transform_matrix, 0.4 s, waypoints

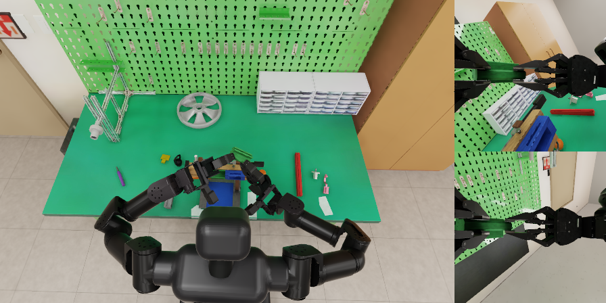R 442 -77 404, 56 63 54, -27 -47 84, 18. L 451 -15 442, 60 -76 -23, 28 48 -84, 18. Camera -151 -29 1428, 54 2 -84, 4 -100 0
right matrix: -0.783 -0.272 0.560 0.442 0.615 -0.474 0.629 -0.077 0.094 0.837 0.539 0.404; gripper: 0.018
left matrix: -0.748 0.276 0.603 0.451 -0.439 0.475 -0.763 -0.015 -0.497 -0.835 -0.234 0.442; gripper: 0.018

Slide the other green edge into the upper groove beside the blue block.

right matrix: -0.775 -0.267 0.572 0.444 0.622 -0.476 0.621 -0.079 0.107 0.838 0.535 0.404; gripper: 0.006
left matrix: -0.745 0.282 0.604 0.451 -0.436 0.478 -0.762 -0.015 -0.504 -0.831 -0.233 0.442; gripper: 0.034
